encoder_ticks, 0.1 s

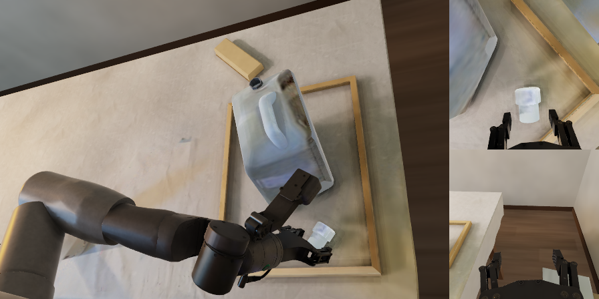R joints -3 9 35 -124 -7 48 55, 464 -342 204, 93 24 -29, 25 -97 0, 72. L joints -76 28 99 -123 -134 14 73, 306 -18 37, 35 -23 -91, -46 -89 5, 55. Camera 142 -207 717, 41 48 -78, 22 -88 -43
2018,2147,2449,640,1967,2594,2679,72,1182,2371,3176,645,521,2205,2877,55

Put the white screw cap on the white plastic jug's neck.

2018,2147,2449,640,1967,2594,2679,72,1155,2360,3213,660,519,2189,2848,54
